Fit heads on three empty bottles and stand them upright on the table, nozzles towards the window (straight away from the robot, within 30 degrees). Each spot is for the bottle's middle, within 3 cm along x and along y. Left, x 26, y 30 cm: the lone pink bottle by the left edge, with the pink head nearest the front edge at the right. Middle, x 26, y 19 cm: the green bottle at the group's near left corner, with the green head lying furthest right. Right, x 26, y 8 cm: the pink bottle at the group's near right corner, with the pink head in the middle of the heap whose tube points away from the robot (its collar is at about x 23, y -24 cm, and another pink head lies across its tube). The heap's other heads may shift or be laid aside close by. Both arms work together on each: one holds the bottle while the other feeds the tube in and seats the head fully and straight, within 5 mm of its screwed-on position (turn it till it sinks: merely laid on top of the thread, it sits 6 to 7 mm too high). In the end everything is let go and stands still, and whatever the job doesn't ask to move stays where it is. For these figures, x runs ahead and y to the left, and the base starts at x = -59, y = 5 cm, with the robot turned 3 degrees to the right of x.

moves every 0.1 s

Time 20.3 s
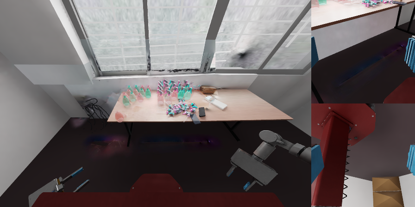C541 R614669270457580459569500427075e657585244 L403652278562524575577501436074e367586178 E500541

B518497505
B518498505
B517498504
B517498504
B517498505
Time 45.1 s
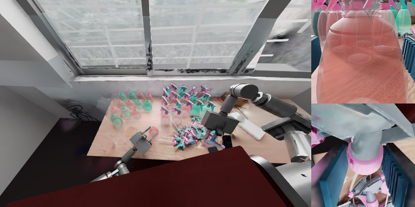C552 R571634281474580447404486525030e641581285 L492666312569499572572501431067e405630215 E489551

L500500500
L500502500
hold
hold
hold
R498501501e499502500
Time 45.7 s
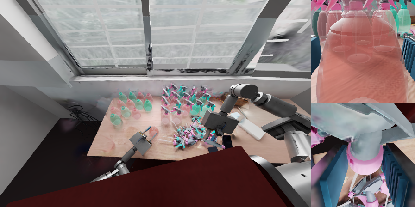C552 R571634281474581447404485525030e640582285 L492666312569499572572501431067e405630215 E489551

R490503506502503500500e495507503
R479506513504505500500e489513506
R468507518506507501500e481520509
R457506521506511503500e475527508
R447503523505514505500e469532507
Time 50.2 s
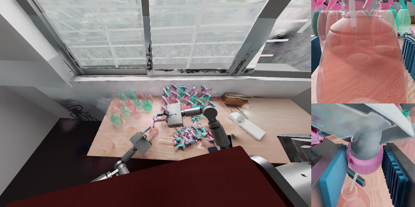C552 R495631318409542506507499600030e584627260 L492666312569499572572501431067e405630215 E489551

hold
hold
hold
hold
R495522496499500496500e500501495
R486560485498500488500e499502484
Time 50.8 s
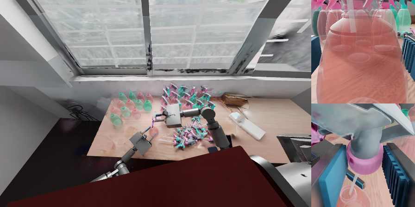C552 R493638317411545507508500600030e584628258 L492666312569499572572501431067e405630215 E489551

R486565480500499487500e498502481
R495533488500500494500e500501489
R499507496
hold
hold
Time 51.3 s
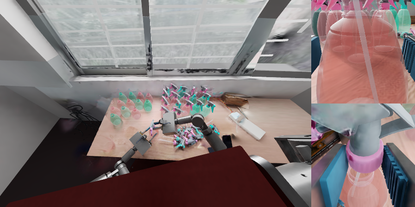C552 R491652313416554506507499600030e584628253 L492666312569499572572501431067e405630215 E489551

hold
R501500499
R502501498
R502502498
R503502498
R503502498
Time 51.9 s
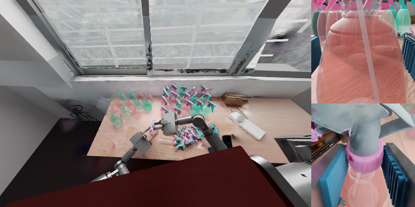C552 R492652312416553507507499600030e585628252 L492666312569499572572501431067e405630215 E489551

R502503498
R501503498
R501503498
R502504498
R501503498
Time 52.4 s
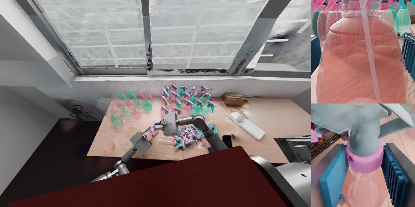C552 R493653312416553507507498600029e585629251 L492666312569499572572501431067e405630215 E489551

R500503499e505500502
R500504499e505500502
R501504499
R500504499
R500504499
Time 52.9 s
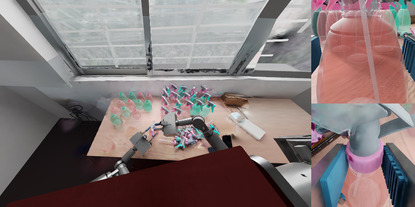C552 R492655312415553507507499600029e587628251 L492666312569499572572501431067e405630215 E489551

R500504500
R500504499
R501504499
R501504499
R500504499
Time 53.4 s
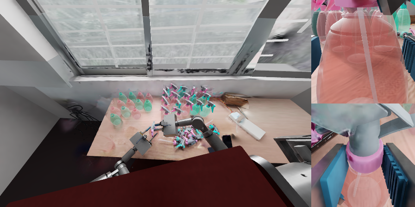C552 R492657312415553507508499600029e587629251 L492666312569499572572502431067e405630215 E489551

R500504499
R501504499
R500500500
R500500500
R501502499
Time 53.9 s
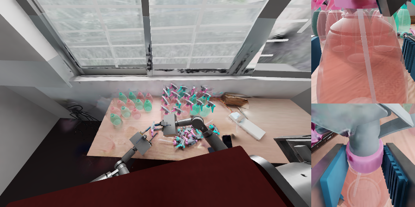C552 R492657312415552507507499600029e587629251 L492666312569499572572501431067e405630215 E489551

hold
hold
R500501500500500500514
R500501500500500500507
R506498499
R511494499
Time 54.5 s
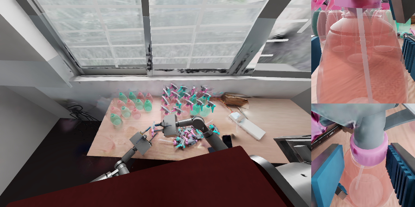C552 R494657311416553506507500600037e588629251 L492666312569499572572501431067e405630215 E489551

R512494499
R512494500
R512494500
R510495499
R508479499500500495500
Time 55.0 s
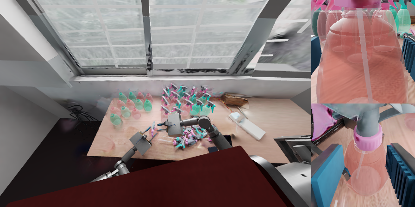C552 R500653310417555506507500600037e591628252 L492666312569499572572501431067e405630215 E489551

R507462500499500489500
R506457501500500488500
R506458501500500488500
R506456501500500488500
R506456501501499488500e458480546
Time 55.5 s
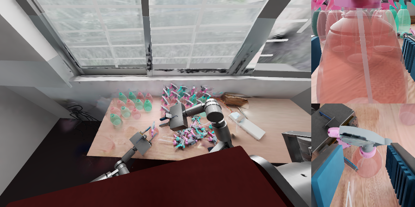C552 R504631310432573505508501600037e585623272 L492666312569499572572501431067e405630215 E489551

R503474502517483493500e475487527
R498492501530466498500
R500500500532464497500
R500500501533464497500
R501501501533463498500
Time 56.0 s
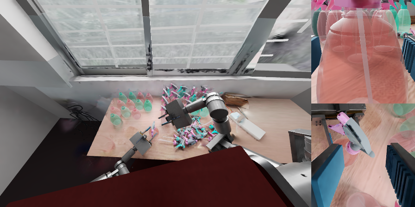C552 R504627310434575504449451571037e586618282 L492666312569499572572501431067e405630215 E489551

R501500500533463498500
R500500500533464497500
R500500501533464497500
R500500501533463498500
R500500500533463498500
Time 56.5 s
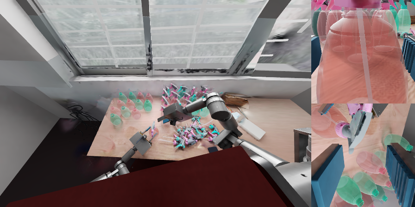C552 R504627310434575505426436480037e596613287 L492666312569499572572501431067e405630215 E489551

R501500500532464498500
R501500501533464498500
R500499501533464497500
R500500500533463497500
R500500501533463498500e508493505
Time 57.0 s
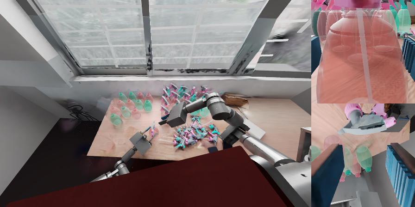C552 R504627310434575505468478408037e604607292 L492666312569499572572501431067e405630215 E489551

R500500501532464498500e507493505
R500499500533464498500
R500499500533464498500
R500500500518480498500
R500500501503497499500
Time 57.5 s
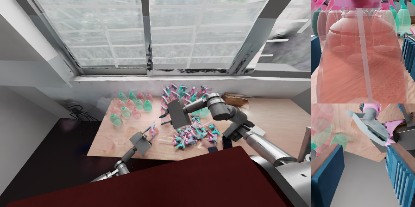C552 R504626310434575505521525405037e607604294 L492666312569499572572501431067e405630215 E489551

hold
hold
hold
R499501501501499500500e498500500
R496504503503496498500e491501503
R492507506506492494500e480500508
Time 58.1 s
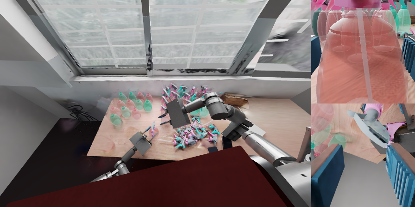C552 R503628311436577505526528408037e604603296 L492666312569499572572501431067e405630215 E489551

R488510507508488491500e470498511
R486511507509485490500e463497511
R485511505510482488500e459496510
R484510503511479486500e453492510
R485508500511477485500e451490508
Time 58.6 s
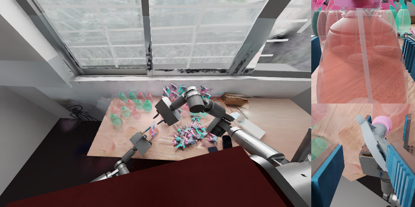C552 R496634315454589502562533429037e583601301 L492666312569499572572501431067e405630215 E489551

R487505497511477484500e452488504
R489503495510477484500e453486502
R492500494508477485500e457486499
R495498494506480486500e462486497
R497497493505484488500e469488496
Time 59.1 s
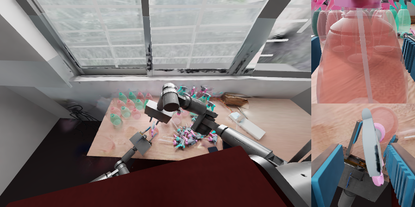C552 R493635312481598503592519466037e561594301 L492666312569499572572501431067e405630215 E489551

R498496494504488491500e477491496
R499497497502493495500e487494497
R499499499501497498500e495498499
hold
hold
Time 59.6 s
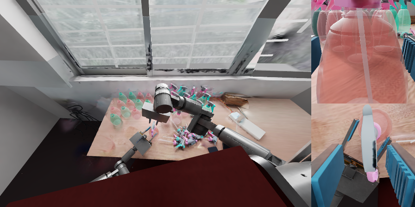C552 R492634311487599504596514476037e555591300 L492666312569499572572501431067e405630215 E489551

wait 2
R499510499499498498500e498499500
R497533498497493492500e494497499
R499549500496491489500e490494498
R502539502498494491500e493496498
R502516502500498496500e496498499
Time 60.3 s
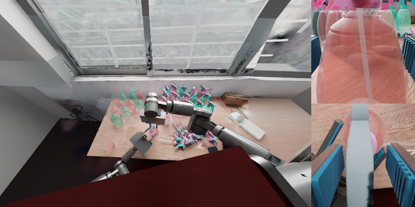C552 R493650311501600500599499485037e552590300 L492666312569499572572501431067e405630215 E489551

R499502500
hold
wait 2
R500500500500500500494
R500500500500500500494
R500500500500522500489
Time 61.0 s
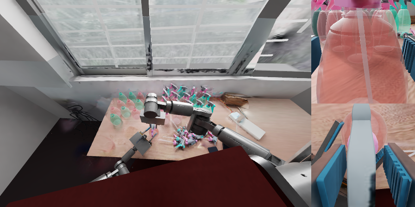C552 R492650312500600500598500478029e552590299 L492666312569499572572501431067e405630215 E489551

R500500500500545500491
R500500500500549501500
R500500500500549501500
R500500500500549500500
R500500499500549500500
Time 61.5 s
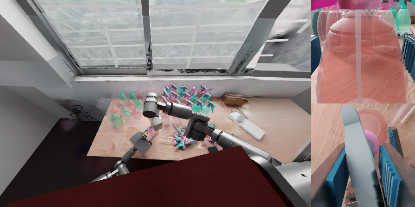C552 R492650312500600501538501408024e550594295 L492666312569499572572501431067e405630215 E489551

R500500499500549500500
R500501500500549500500
R500501500500548501500
R500500499500548501500e500501499
R500500499500549500500e500499501
